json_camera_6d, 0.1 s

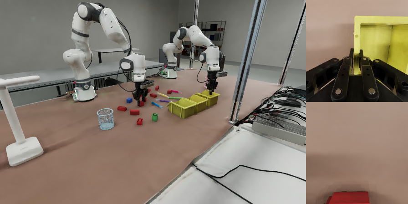R -92 -2 1190, 1 92 40, -69 29 -66, 42. L 464 -72 1261, 4 97 25, -79 18 -59, 10. Camera 505, 0 -92 -40
{"right": {"position": [-0.092, -0.002, 1.190], "rotation": [0.726, 0.267, -0.634, -0.688, 0.293, -0.664], "gripper": 0.042}, "left": {"position": [0.464, -0.072, 1.261], "rotation": [0.614, 0.171, -0.770, -0.788, 0.180, -0.588], "gripper": 0.010}}

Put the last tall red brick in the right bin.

{"right": {"position": [-0.066, -0.055, 1.159], "rotation": [0.833, 0.192, -0.519, -0.553, 0.320, -0.769], "gripper": 0.003}, "left": {"position": [0.464, -0.072, 1.261], "rotation": [0.614, 0.171, -0.770, -0.788, 0.180, -0.589], "gripper": 0.000}}
